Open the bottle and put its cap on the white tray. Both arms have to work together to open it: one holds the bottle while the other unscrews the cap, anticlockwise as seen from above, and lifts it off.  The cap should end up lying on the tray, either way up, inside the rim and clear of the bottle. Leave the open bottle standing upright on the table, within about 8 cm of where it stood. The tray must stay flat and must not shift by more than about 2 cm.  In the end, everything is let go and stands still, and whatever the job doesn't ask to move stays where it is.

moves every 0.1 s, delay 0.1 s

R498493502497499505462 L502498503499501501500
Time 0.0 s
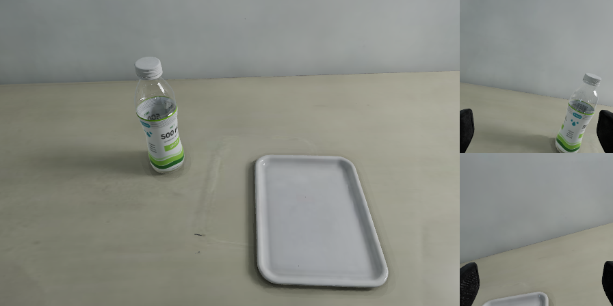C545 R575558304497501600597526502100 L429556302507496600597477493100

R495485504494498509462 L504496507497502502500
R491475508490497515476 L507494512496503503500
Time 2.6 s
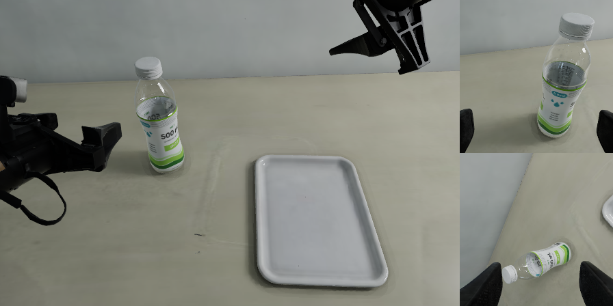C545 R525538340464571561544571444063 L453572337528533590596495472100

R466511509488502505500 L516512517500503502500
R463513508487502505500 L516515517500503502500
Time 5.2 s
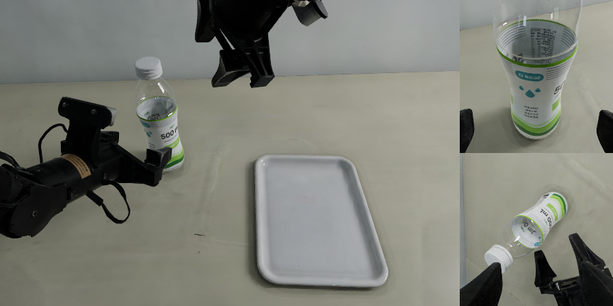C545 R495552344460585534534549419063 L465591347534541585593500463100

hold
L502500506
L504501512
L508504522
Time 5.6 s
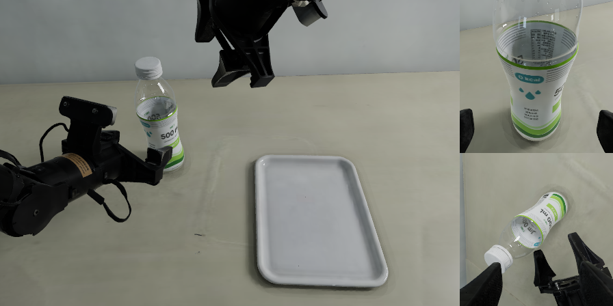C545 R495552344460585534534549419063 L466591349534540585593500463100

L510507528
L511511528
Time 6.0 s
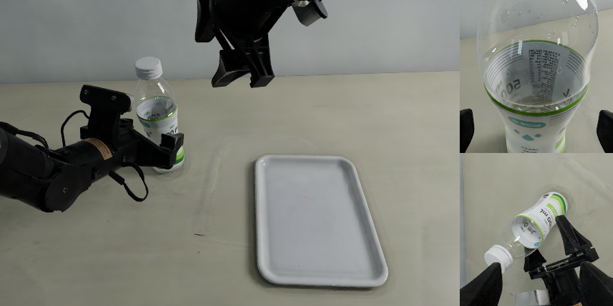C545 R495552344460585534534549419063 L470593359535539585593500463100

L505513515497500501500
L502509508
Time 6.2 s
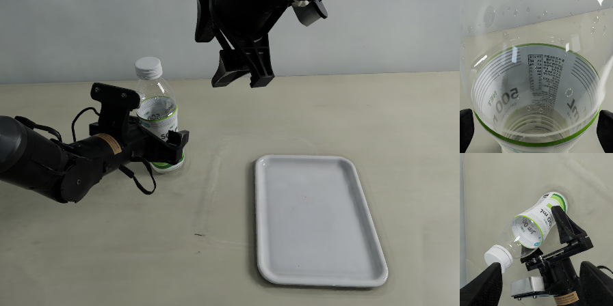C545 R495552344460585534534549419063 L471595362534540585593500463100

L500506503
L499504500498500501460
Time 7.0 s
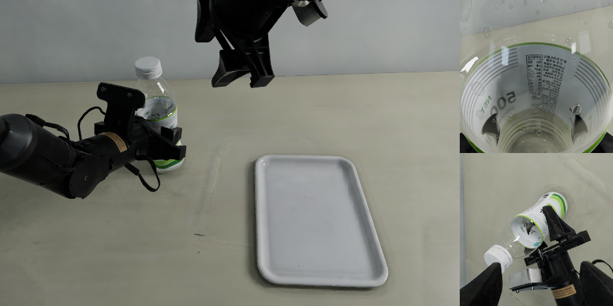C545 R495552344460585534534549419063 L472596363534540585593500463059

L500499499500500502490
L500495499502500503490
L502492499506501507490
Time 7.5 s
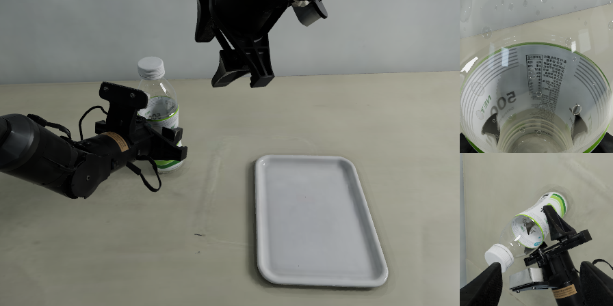C545 R495552344460585534534549419063 L472595363533540585592504462059

L502485499517500516490
L502484500519500516490
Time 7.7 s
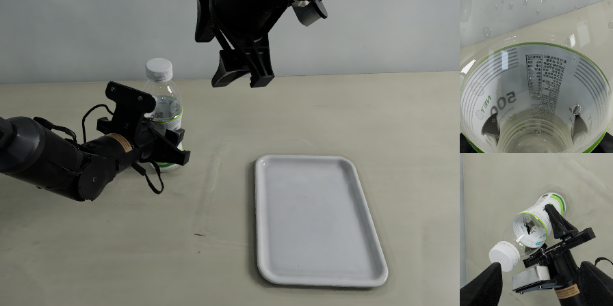C545 R495552344460585534534549419063 L473595362531538587591515461059

L503484501520499516490
L503483502520499516490
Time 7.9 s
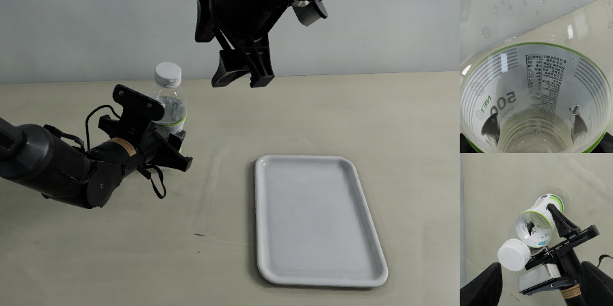C545 R495552344460585534534549419063 L474595362529535589588526461059

L503483502520498516490
L502483502518498513490
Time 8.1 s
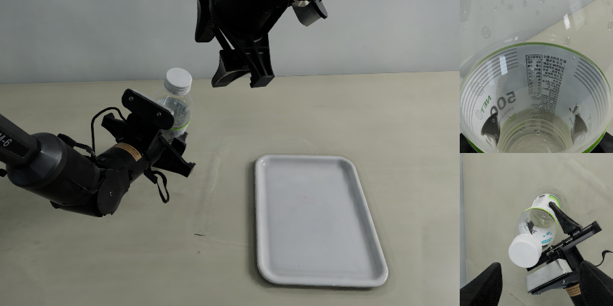C545 R495552344460585534534549419063 L475595362526530592585538463059

L502482502516498511490
L500482502512498506490
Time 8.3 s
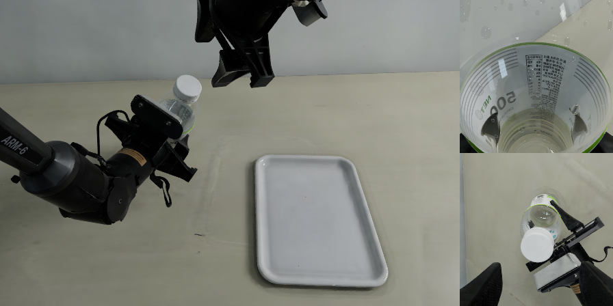C545 R495552344460585534534549419063 L475595362524527593581548465059

L500482502510498502490
L500481503509499499490
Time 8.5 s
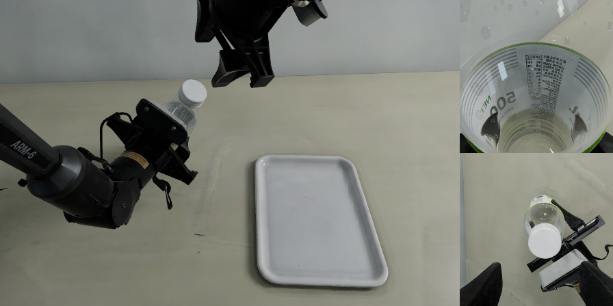C545 R495552344460585534534549419063 L475595362523526594579552467059

L500481503508499498490
L500481503508499498490
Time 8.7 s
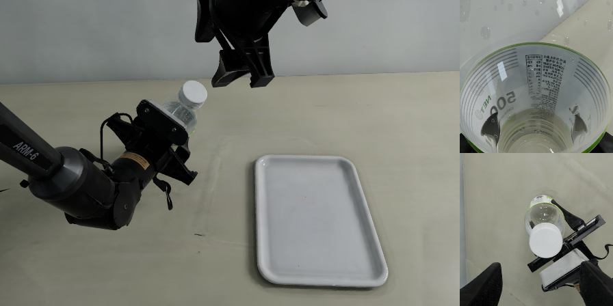C545 R495552344460585534534549419063 L475595362522525594579553467059

L500481503508499498490
L500483502507499498490
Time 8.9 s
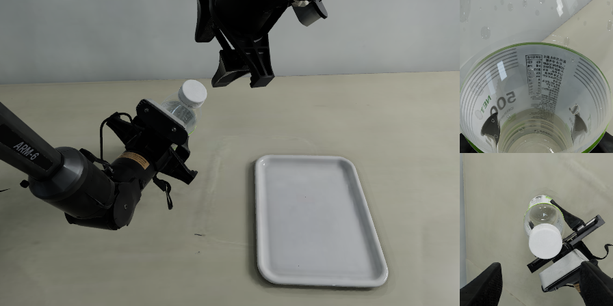C545 R495552344460585534534549419063 L475594362522523595579553468059

L500488501504500499490
L500492501
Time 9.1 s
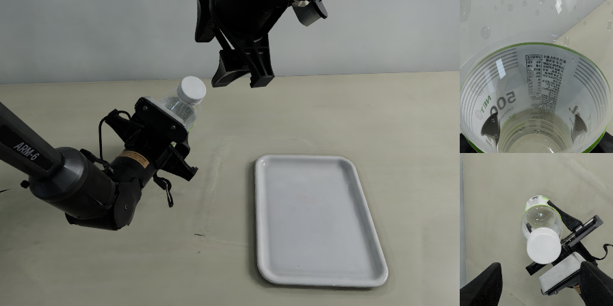C545 R495552344460585534534549419063 L475592363522520595579553471059

L500495500
L500497500
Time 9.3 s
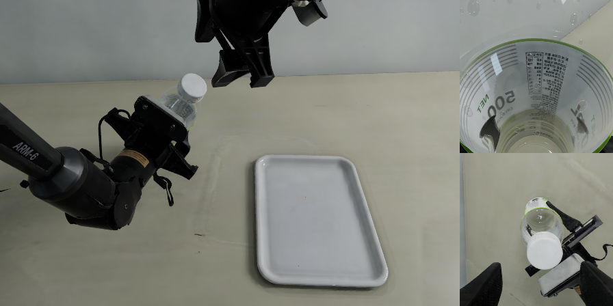C545 R495552344460585534534549419063 L475591363522519596580553471058

L500499500500500500460
L499500500500500500460
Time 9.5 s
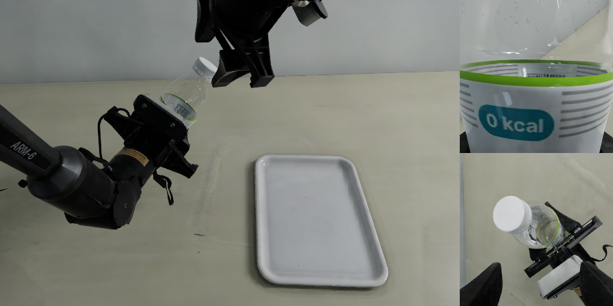C545 R495552344460585534534549419063 L475591363522518596580553471057

L500500500500500500460
hold
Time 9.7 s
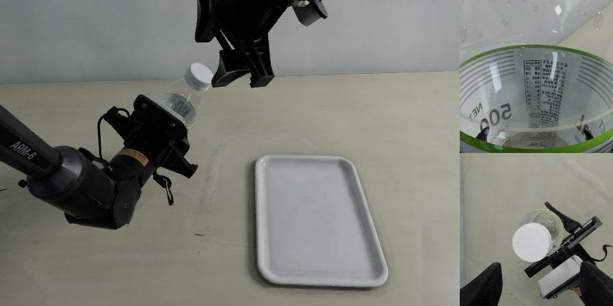C545 R495552344460585534534549419063 L475591363522518596580553471056

hold
hold
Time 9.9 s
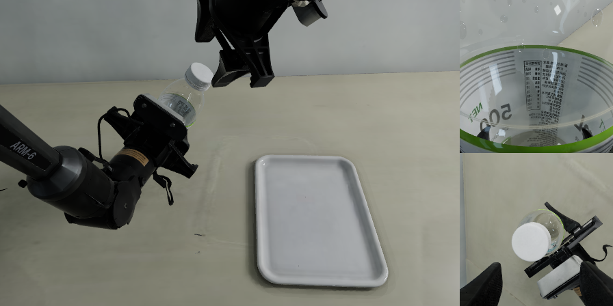C545 R495552344460585534534549419063 L475591363522518596580553471056

L498500498500503501490
L496499496501507502490
L495499495501508502490
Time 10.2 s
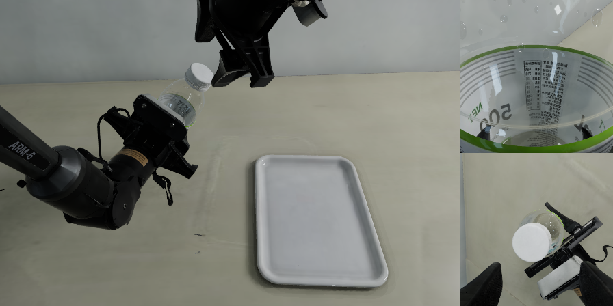C545 R495552344460585534534549419063 L475591362525519595578554469056

L494499495502509502490
L494498495502509502490
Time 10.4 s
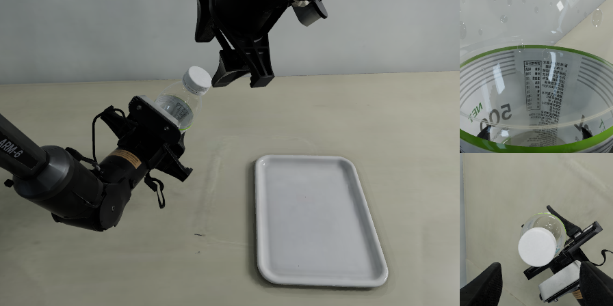C545 R495552344460585534534549419063 L474590361528519594576555466056

L495498495502509502490
L497499496501506501490
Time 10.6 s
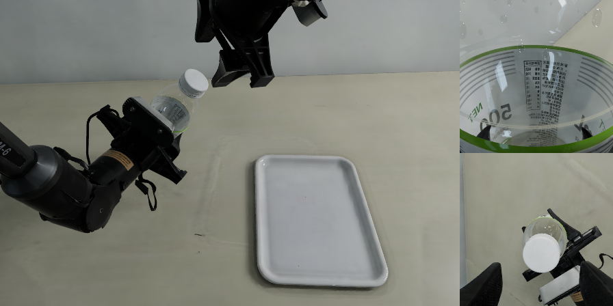C545 R495552344460585534534549419063 L473590361532518593574557463056

L499499498500503500490
hold
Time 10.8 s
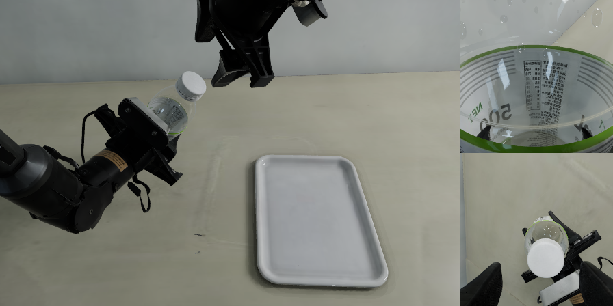C545 R495552344460585534534549419063 L473590360536518592572558461056

hold
L498501500
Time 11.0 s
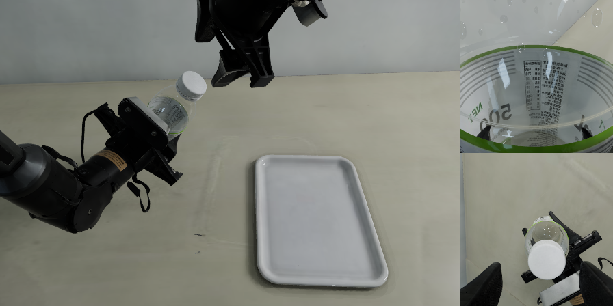C545 R495552344460585534534549419063 L473590360536517592571558461056

L498501500
L498501500
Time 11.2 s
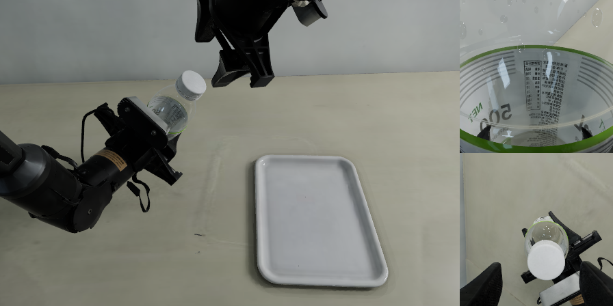C545 R495552344460585534534549419063 L473589360536517592572558461056

L499502500
hold
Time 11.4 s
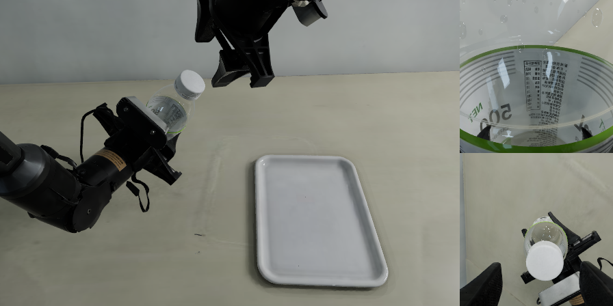C545 R495552344460585534534549419063 L473589360536517592572557461056

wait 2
R496503500496497505500
R492507500492494509500
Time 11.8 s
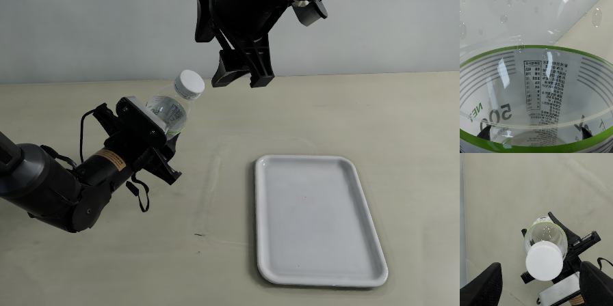C545 R495552343459585534534548419063 L473589360536517592572557461056

R488512500491491511500
R487516502491490511500
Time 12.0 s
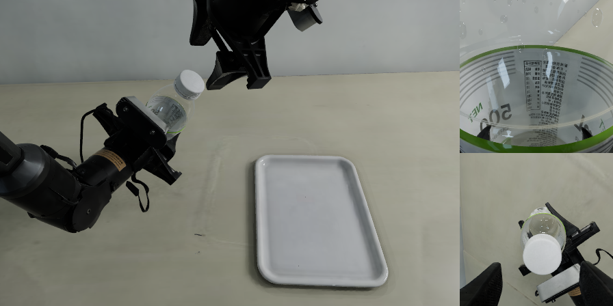C545 R492553343452584526534546418063 L473589360536517592572557461056

R486520504494493507500
R486522505497497504500
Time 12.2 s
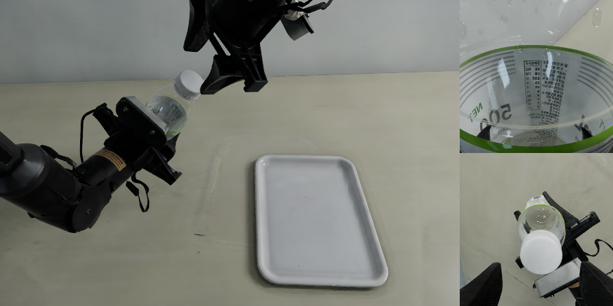C545 R490555343447582521536544418063 L473589360536517592572557461056

R490519506
R493515505
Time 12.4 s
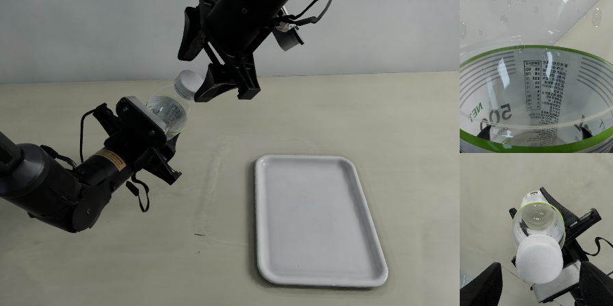C545 R488559344445582518536543417063 L473589360536517592572557461056

R495509503
R497506502
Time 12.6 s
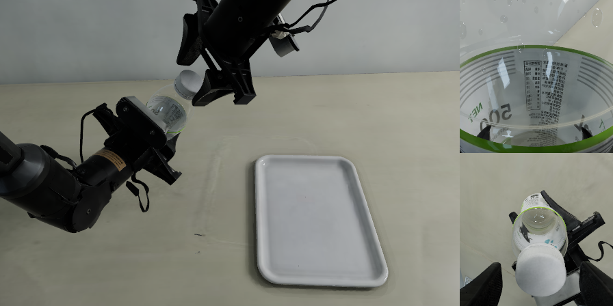C545 R488561344445582519535543417063 L473589360536517592572557461056

R499504502501499500460
R500503501501499500460
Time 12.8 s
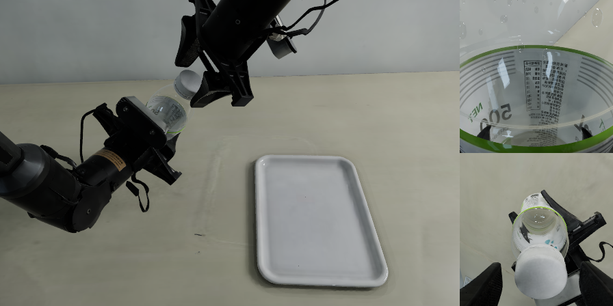C545 R487561344445581519536543417049 L473589360536517592572557461056

R500503501501499500460
R500503501500500500462
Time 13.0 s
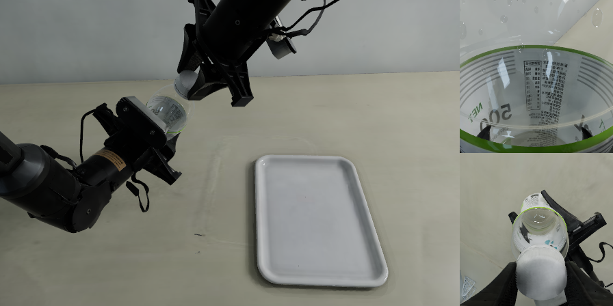C545 R487561345445581519536543417038 L473590360536518592572557461056

R500502501500500500462
R500502500500500500462
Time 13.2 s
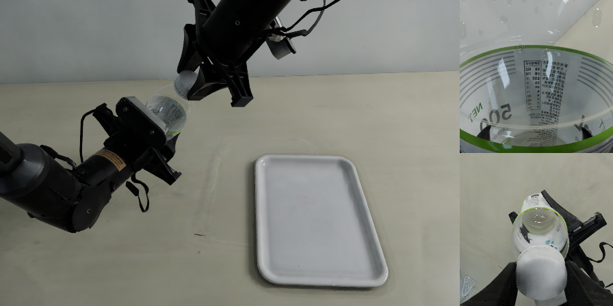C545 R487561345445581519536543417038 L473590360536518592572557461056

R500502500514480495490
R500502500527461489490
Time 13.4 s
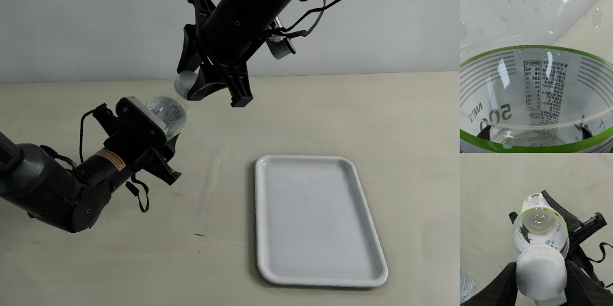C545 R487561345445581519537544418038 L473590360536518592572557461056

R500501501538447485490
R500500501541442484490
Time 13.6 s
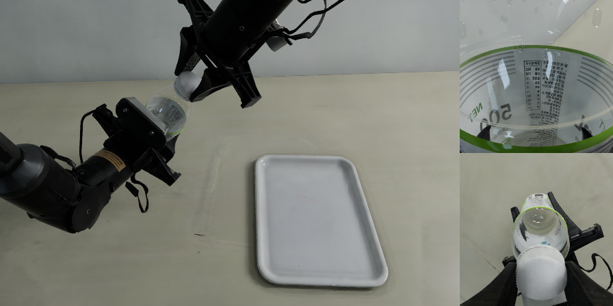C545 R487562345445581519562555444038 L472590360536518592572557461056

R501500501542441483490
R501500500542441483490
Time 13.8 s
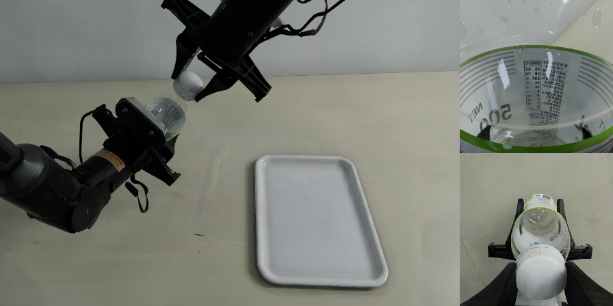C545 R487562345445581519576558472038 L472590360535518592572557461056

R502500500542441483490 L500498500
R502500500542441483490 L500498500
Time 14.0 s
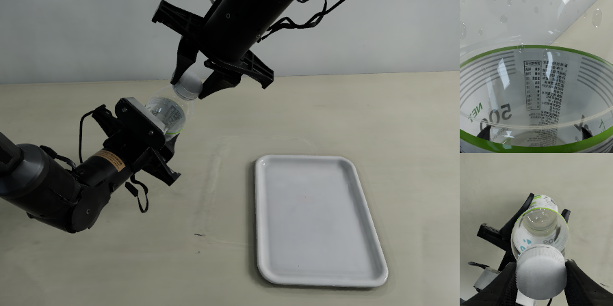C545 R487562345445581520584553512038 L472590360535518592572557461056

R503498499533454486490 L501498500
R504497499524466489490 L501498500
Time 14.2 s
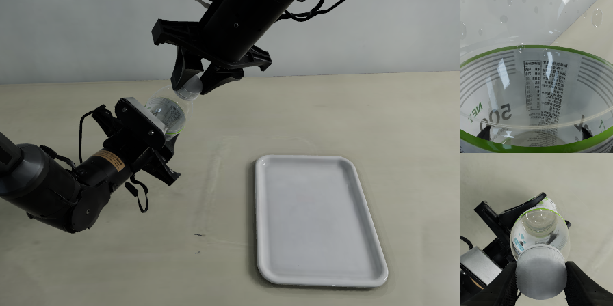C545 R487562345445581520574536557038 L472590360535519592573557461056

R507492498516477492490 L501498500
R510488496513482494490 L501498500
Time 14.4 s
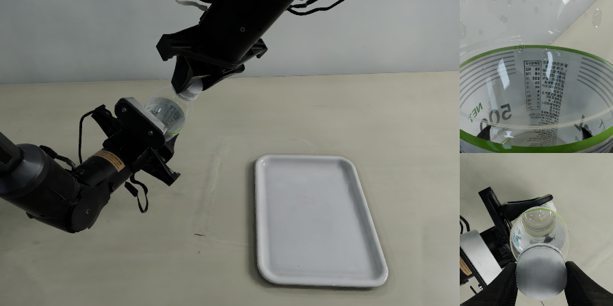C545 R488562345445581521568529567038 L472590360535519592572557461056

R513484495508489496490 L501498500
R514479493504494498490 L501498500
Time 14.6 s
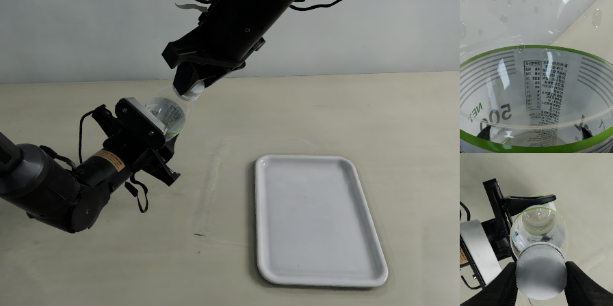C545 R488561345446581520562522575038 L472590360535518592572557461056

R512483495
R509488498
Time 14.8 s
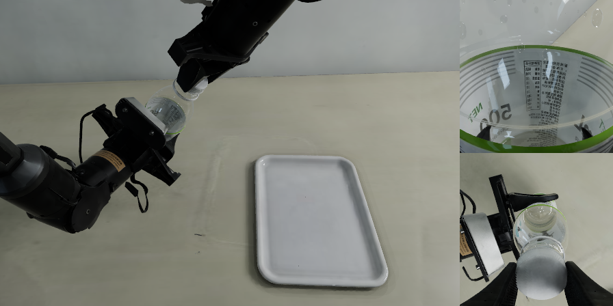C545 R490559343446582520559521578038 L472590360536518592572557461056

R506491500
R505492501
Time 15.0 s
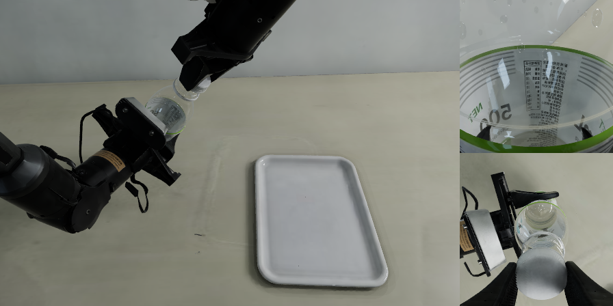C545 R491559343446582519559520578038 L472590360536518592572557461056

R504492501
R504492501
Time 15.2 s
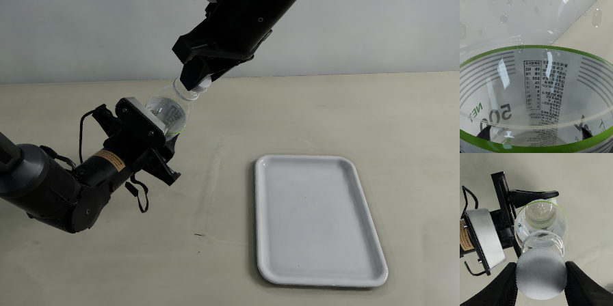C545 R491558343446582519559520578038 L472590360536518592572557461056

R502494501
R501497501
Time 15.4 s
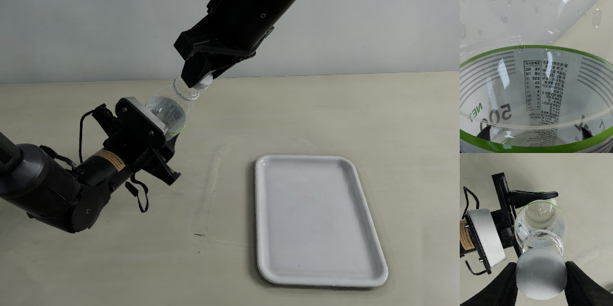C545 R491557343446582520559520578038 L472590360536518592572557461056

hold
hold
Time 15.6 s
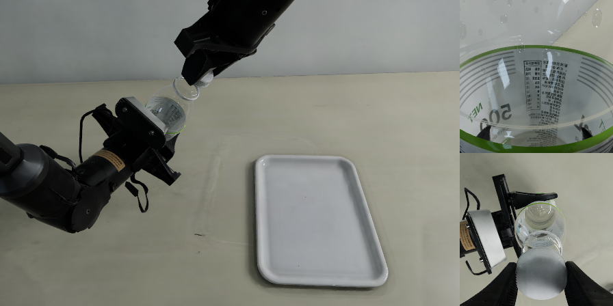C545 R492556343446582520559520578038 L472590360536518592572557461056

hold
R509500498 L500501502499500496490
R518499495 L501501504498499493490
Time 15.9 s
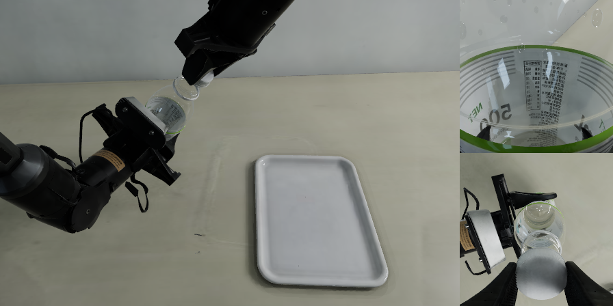C545 R492556343446582520559520578038 L472590360536518592572557461056

R531501491 L501502507497499490490
R537504488 L501503508496498489490
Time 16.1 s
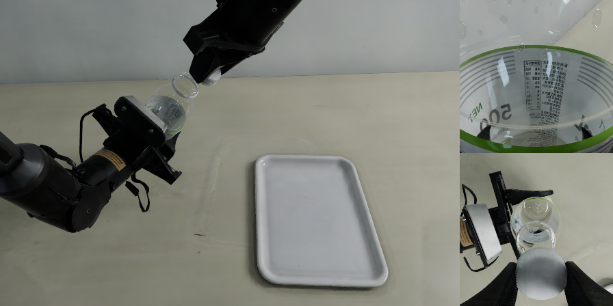C545 R497555342447582521560519578038 L473589361536517592575553461056

R534505488 L500506507496498490490
R533510489499499498490 L499509508495498489490
